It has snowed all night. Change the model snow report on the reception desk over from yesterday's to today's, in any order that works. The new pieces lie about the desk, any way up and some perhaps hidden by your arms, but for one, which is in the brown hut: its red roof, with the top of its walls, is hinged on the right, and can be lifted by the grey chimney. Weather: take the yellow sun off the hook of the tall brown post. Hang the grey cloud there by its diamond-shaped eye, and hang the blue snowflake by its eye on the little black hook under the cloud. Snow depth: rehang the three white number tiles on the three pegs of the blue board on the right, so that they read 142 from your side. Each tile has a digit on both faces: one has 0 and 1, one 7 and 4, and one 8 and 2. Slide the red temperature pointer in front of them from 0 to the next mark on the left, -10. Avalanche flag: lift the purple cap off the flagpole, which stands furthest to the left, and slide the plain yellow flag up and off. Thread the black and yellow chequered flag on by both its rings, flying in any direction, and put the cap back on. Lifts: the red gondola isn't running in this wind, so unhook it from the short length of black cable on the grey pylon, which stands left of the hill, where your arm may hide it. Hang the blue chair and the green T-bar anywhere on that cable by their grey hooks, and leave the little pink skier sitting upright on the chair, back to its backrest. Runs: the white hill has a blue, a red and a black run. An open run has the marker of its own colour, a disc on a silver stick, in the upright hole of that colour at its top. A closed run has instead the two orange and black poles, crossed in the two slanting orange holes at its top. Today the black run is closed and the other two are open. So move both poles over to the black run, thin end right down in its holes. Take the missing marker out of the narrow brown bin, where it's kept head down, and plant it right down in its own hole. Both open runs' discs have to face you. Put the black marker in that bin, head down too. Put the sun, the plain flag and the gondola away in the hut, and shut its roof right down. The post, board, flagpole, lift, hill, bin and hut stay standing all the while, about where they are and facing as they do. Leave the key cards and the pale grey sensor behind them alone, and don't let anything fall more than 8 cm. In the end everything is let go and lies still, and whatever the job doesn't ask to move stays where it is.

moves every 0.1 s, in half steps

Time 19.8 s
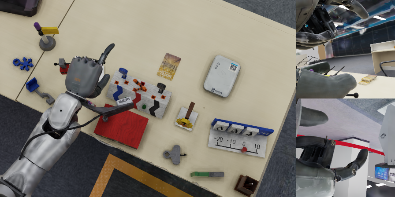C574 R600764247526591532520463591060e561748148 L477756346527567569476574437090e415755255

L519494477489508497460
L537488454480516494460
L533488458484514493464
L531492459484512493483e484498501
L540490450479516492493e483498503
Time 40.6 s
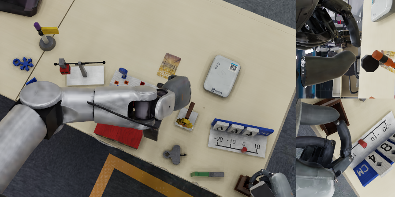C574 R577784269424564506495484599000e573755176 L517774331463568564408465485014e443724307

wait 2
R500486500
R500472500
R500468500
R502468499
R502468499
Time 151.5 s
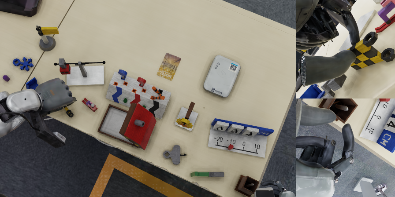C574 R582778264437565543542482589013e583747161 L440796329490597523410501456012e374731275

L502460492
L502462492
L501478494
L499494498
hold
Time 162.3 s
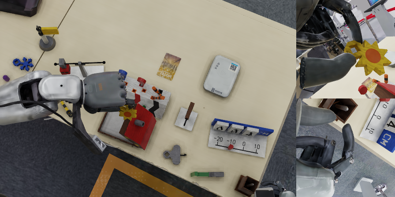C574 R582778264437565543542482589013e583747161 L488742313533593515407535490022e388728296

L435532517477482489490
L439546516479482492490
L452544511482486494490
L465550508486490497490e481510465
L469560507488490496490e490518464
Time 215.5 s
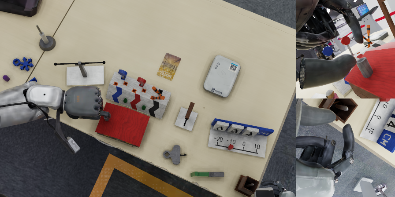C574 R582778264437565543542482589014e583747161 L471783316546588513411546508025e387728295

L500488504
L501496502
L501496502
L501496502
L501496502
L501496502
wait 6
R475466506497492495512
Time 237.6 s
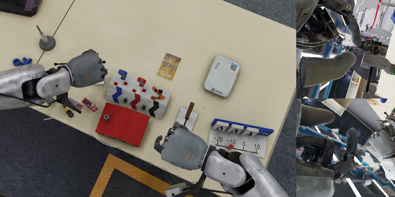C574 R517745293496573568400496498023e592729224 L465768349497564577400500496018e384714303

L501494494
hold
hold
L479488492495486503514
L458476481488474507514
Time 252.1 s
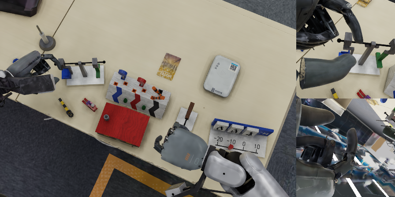C574 R517745293496573568400496498024e592729224 L442762341570569482473503404024e392748260

L533512447502532511500
L533522447504534510500
L533538451502532508500
L531548455500530507500
L521538469499520506500
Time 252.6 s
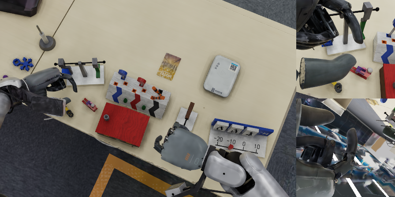C574 R517745293496573568400496498024e592729224 L451770328558574466448501415024e388746261

L521540480500518504500
L526550484503520505500
L527552486501520506500
L516530495499512503500
L511522510
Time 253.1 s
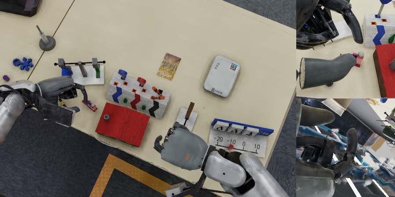C574 R517745293496573568400496498024e592729224 L456780325550576458436500423024e390745266

L509524518
L511524517501502502500
L510520513
L509514511
L508512509e498494520
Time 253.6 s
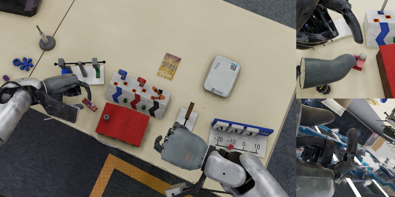C574 R517745293496573568400496498024e592729224 L458785328549576458436500423024e392746270

L505510509e496492521
L501512509501502502500
L504510510
L505510509
L503506505
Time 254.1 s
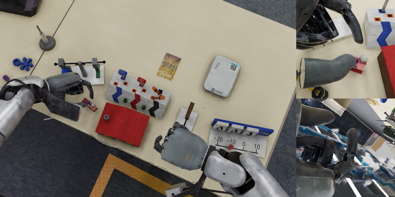C574 R517745293496573568400496498024e592729224 L459788330549577458435500424024e393745274

hold
hold
hold
L504512500500502500500
L510522496500504500500
L510524494
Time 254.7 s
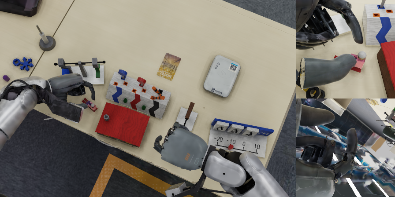C574 R517745293496573568400496498024e592729224 L460791329548577458434500425025e395745275

L510522494
L510524494
L510524494e504498510
L507516496500500500489e496494512
L503508501501502502489
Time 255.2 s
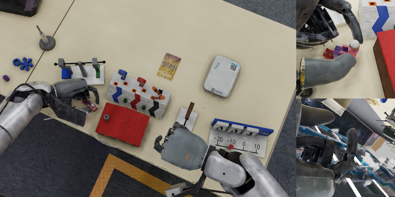C574 R517745293496573568400496498024e592729224 L462796328548577457434500425022e396745276

L502502503501500502492
hold
L500500500500500500486
L500498500500500500488
L500500500500500500491
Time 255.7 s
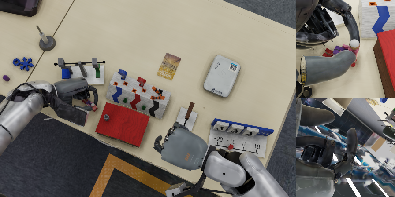C574 R517745293496573568400496498024e592729224 L462796328548577458434500425013e396745276

L500500500500500500491
L500500500500500500491
L500488500
L500478500
L497472502
L497472502e476488503
L498472501e475486506
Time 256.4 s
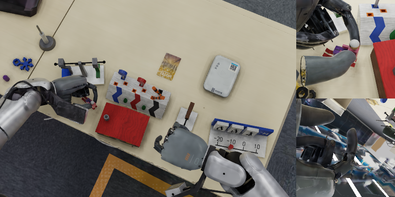C574 R517745293496573568400496498024e592729224 L463790329548577458434500425012e393744276

L497474499
L499472498
L497472499
L497482499
L497494499
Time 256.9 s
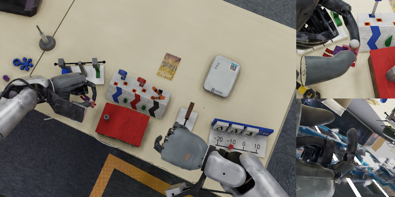C574 R517745293496573568400496498024e592729224 L463785328548577458434500425012e389742275

hold
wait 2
L477468489500492500491
L455436476500486500491
L442444494500478500491
L444462516500472500491
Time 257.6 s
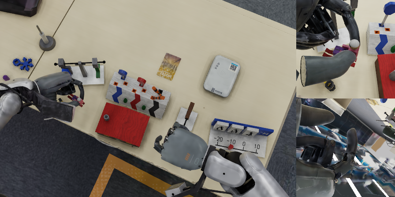C574 R517745293496573568400496498024e592729224 L454774327553577464444500417012e381739268

L457476522501478502491
L457486529501476502491
L449490539500470500491
L463494528500478500491
L463502528500478500491
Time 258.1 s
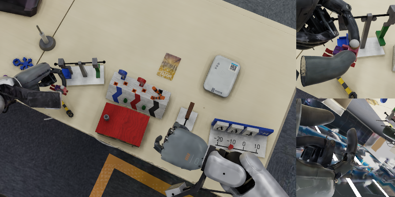C574 R517745293496573568400496498024e592729224 L443771335559577477463500407012e378738263

L452506537500472500491
L461508529500478500491
L465518527500478500491
L455528535499472498491
L461526529500476500491
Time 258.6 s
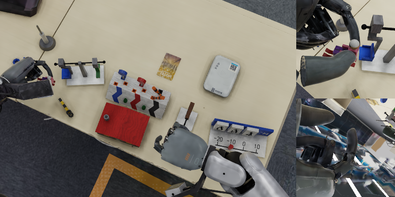C574 R517745293496573568400496498024e592729224 L432775343563577490484500401012e379740261

L471532530500478500491
L475542536500476500491
L477544535500478500491
L491524520500488500491
L508518514
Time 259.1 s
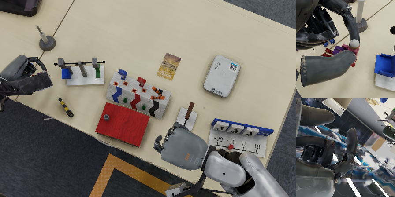C574 R517745293496573568400496498024e592729224 L427783350563578501500501400012e384743262

L520522513500496500491
L523524514
L519518512
L515514509
L511512507500498500491
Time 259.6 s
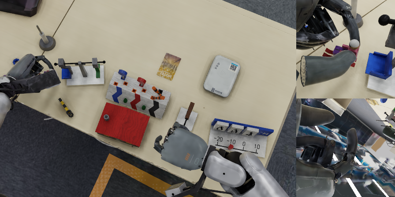C574 R517745293496573568400496498024e592729224 L431788353563578502502500400012e388745265

L510512505
L510510505
L510510505499498498491
L510510505
L509508504
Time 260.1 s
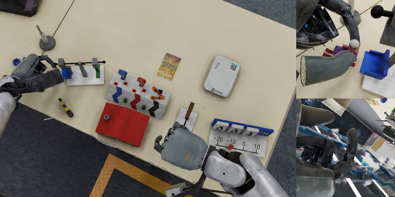C574 R517745293496573568400496498024e592729224 L433790355563577502504500400012e391746266

L506504501
hold
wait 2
L507500500503500501491
L514498501
L517500501
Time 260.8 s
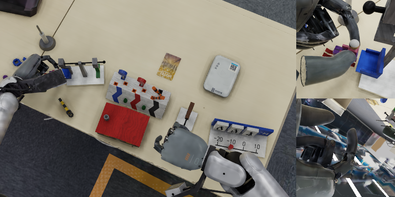C574 R517745293496573568400496498024e592729224 L434790355563577503504501400012e392747267

L518498503
L515498502
L517500501
L517500501
L517500501
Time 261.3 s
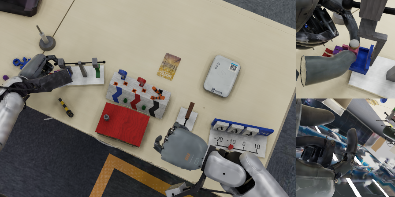C574 R517745293496573568400496498024e592729224 L438790355563577503504501400012e394747267

L510498501
L510498501
L513500502
L512500500
L507502500
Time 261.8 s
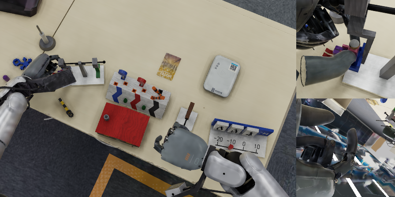C574 R517745293496573568400496498024e592729224 L440791355563577503504501400012e395748267

L507506500
L507504500
L503502501
hold
hold
L502502499500498500514
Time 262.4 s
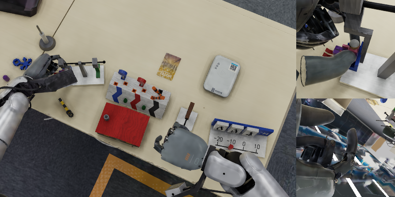C574 R517745293496573568400496498024e592729224 L441791355564577504504501400012e396748267

L502502499500498500505
hold
hold
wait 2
L499498498500500500507
L498498497500500500507
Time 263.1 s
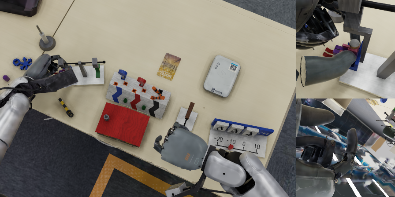C574 R517745293496573568400496498024e592729224 L441791355563577504505501400014e396748267

L488486496
L478474499
L471468502
L472468501
L482480502
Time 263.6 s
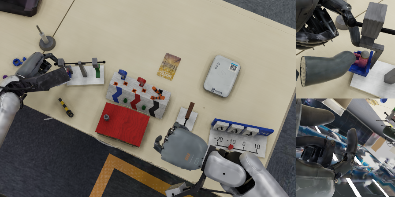C574 R517745293496573568400496498024e592729224 L437785355563577504505501400015e392747265

L494492501
hold
hold
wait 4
L471498487501504502506
L445500473502508503506
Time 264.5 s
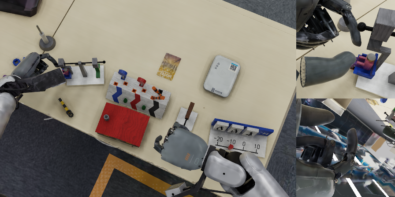C574 R517745293496573568400496498024e592729224 L433784353563577503503502400017e389745264

L436504469501506506500
L463506467504516510500
L486506466506528513500
L504508469506532517500
L513510471506532517500
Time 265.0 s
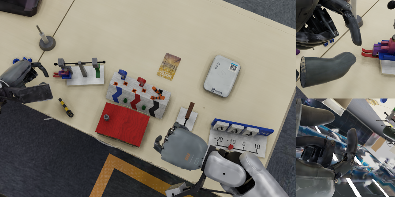C574 R517745293496573568400496498024e592729224 L427786345555584495482506402018e380740263

L518508472508532516500
L519508474508530516500
L520506476506532517500
L520506476506532517500
L521504477508532516500
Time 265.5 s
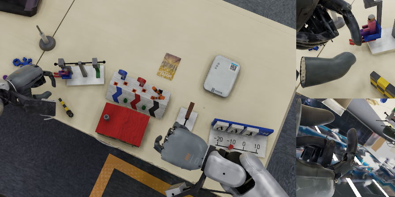C574 R517745293496573568400496498024e592729224 L432788338538592488454507411018e377736267

L520504476507532515500
L521504477507532515500
L521506477508532516500
L520504478507528515500
L516502483505524511500
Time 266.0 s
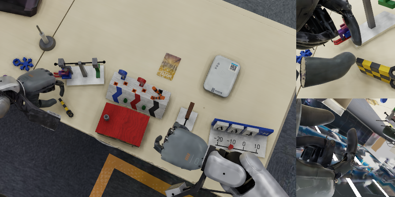C574 R517745293496573568400496498024e592729224 L437789332522596485432504427018e375733272

L513502487505520509500
L507502493503512505500
L507502493503510505500
L509502492504512507500
L510500489504514507500
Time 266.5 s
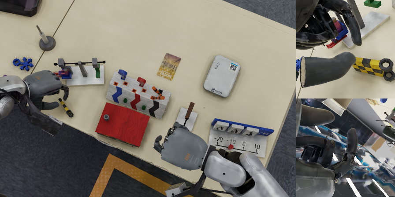C574 R517745293496573568400496498024e592729224 L439790330514598486423502436018e375732274

L508502490501514506500
L508502490501512506500e495486519
L505500497502506503500e495488515
hold
hold
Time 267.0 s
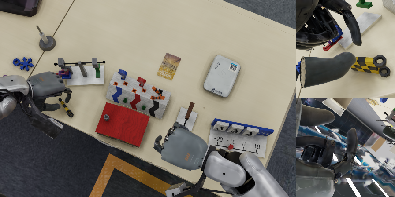C574 R517745293496573568400496498024e592729224 L440790328510598486419500441018e375730276

hold
L502510499
L502522496
L503528493
L504526495
L504526495
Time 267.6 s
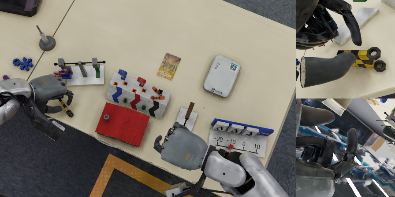C574 R517745293496573568400496498024e592729224 L440795327510599486419500441018e376732276

L504526495
L503518498500500500491e505500509
L506510501500500500491e503496512
L502504503501502502494
hold
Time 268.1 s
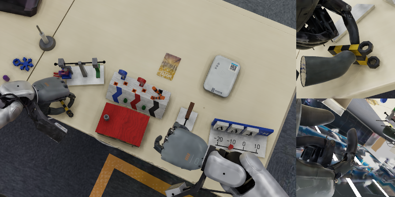C574 R517745293496573568400496498024e592729224 L442798327510599486419500441011e378733278

L498502501500500500490
L498502501500500500492
hold
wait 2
L500490500
L499480498
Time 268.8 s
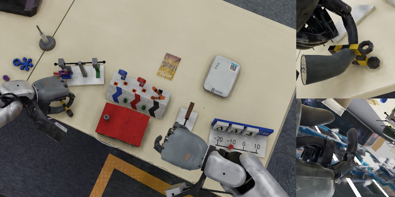C574 R517745293496573568400496498024e592729224 L442797327510599487419501442006e377732278

L500472500
L500472500
L500472500
L497472499
L497472499e484478508
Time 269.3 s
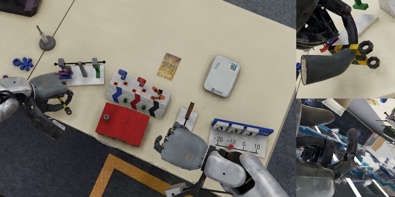C574 R517745293496573568400496498024e592729224 L442790327510599487419501441006e374729278

L500472500e484478508
L500484500
L500494500
hold
hold
L489468528500488500498
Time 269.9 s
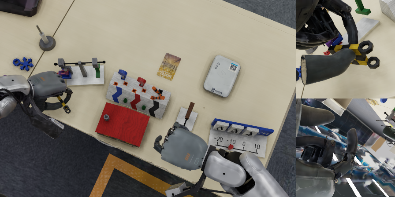C574 R517745293496573568400496498024e592729224 L441786328510599486420500440006e372726279

L477438554500478500498
L470422570503476501498
L471424567502476499498
L472426569502476499498
L472426569503476501498
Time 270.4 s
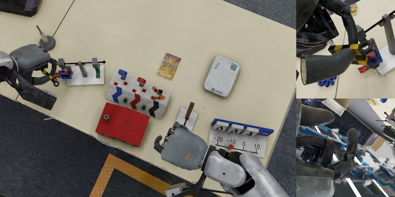C574 R517745293496573568400496498024e592729224 L434768345513598489435500424006e369719282

L473442566503476501498
L474456565504478500498
L476468560502478499498
L477478561502478499498
L474488565502476499498
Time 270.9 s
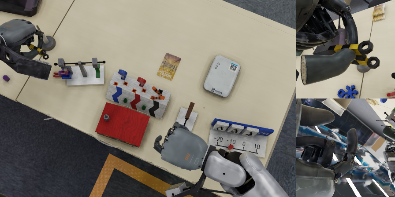C574 R517745293496573568400496498024e592729224 L427759361515599494452502412006e371718287

L475494562502476499498
L477502561502476499498
L477512561500476500498
L479514558499480498498
L488508538501488497498
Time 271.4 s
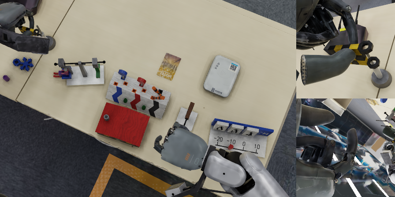C574 R517745293496573568400496498024e592729224 L421760376517599497470502405006e377721292

L492508529502490499498
L490512530500488500498
L492510529500488500498
L493506523500492500498
L494506518500494500498
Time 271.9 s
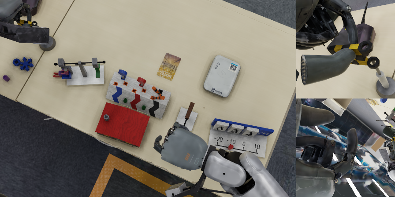C574 R517745293496573568400496498024e592729224 L418762382517599499478503402006e381722295

L495506515
L497506514500496500498
L498506513500494500498
L498506513
L497506511500496500498
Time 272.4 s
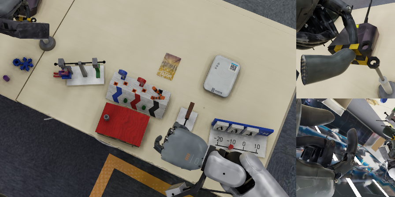C574 R517745293496573568400496498024e592729224 L417763385517599499482502402006e384722297

L498502508
hold
hold
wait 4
L502508499
L502514499501498497498
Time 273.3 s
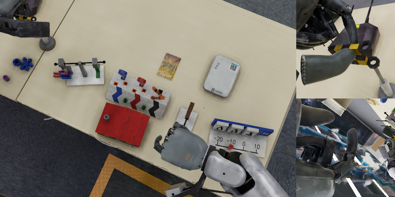C574 R517745293496573568400496498024e592729224 L417764386517599500483503401006e385722298

L502518499
L499518498
L499518498
L499518498
L499518498
